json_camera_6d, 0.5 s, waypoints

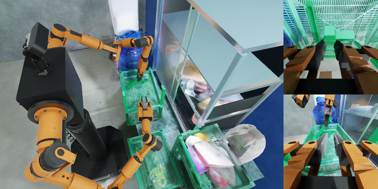R 15 27 1056, -3 -58 82, 100 -2 3, 16. L -25 -118 1199, -22 62 75, 18 79 -59, 19. Camera 1195, 0 -60 -80
{"right": {"position": [0.015, 0.027, 1.056], "rotation": [0.006, -0.817, -0.577, 0.999, -0.015, 0.032], "gripper": 0.016}, "left": {"position": [-0.025, -0.118, 1.199], "rotation": [0.958, -0.008, 0.285, 0.182, 0.785, -0.592], "gripper": 0.019}}

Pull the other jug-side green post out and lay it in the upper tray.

{"right": {"position": [-0.037, 0.096, 0.989], "rotation": [-0.009, -0.647, -0.762, 0.989, -0.120, 0.090], "gripper": 0.038}, "left": {"position": [0.000, -0.095, 1.240], "rotation": [0.959, -0.008, 0.282, 0.180, 0.787, -0.591], "gripper": 0.016}}
